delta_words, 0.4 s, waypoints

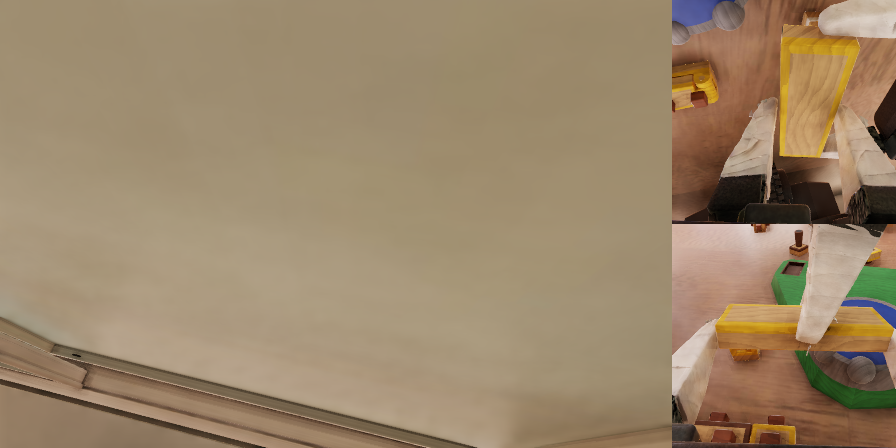R -32 842 392, 99 10 -8, -8 8 -99, 95. L -15 829 388, -27 92 28, -95 -30 5, 31. Camera 952, 0 89 46, 100 0 0

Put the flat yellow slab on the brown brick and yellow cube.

R left 8 tipaway 0 open 6 L close 31
